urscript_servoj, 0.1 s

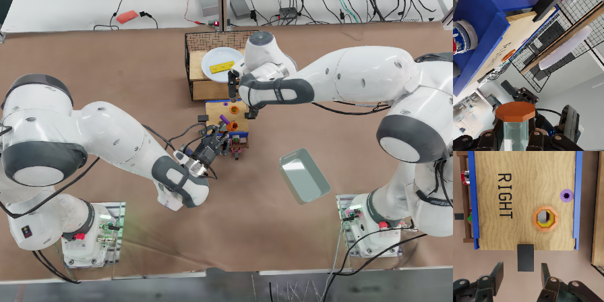R joints 83 20 -38 -118 17 132 -55, 393 -98 144, 0 0 -100, 100 1 0, 49. L joints -63 20 -13 -147 140 97 52, 298 10 185, 82 -58 0, 44 63 64, 27. Camera -185 17 1055, 40 -1 -91, -4 -100 -1
servoj([1.4500, 0.3412, -0.6607, -2.0601, 0.2970, 2.3013, -0.9596]) # right
rq_move(105) # right
servoj([-1.1016, 0.3523, -0.2200, -2.5606, 2.4363, 1.6896, 0.9036]) # left
rq_move(172) # left

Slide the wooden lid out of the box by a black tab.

servoj([1.4397, 0.3310, -0.6509, -2.0703, 0.2881, 2.3054, -0.9745]) # right
rq_move(107) # right
servoj([-1.0290, 0.3667, -0.2946, -2.5552, 2.4264, 1.6669, 0.2231]) # left
rq_move(255) # left
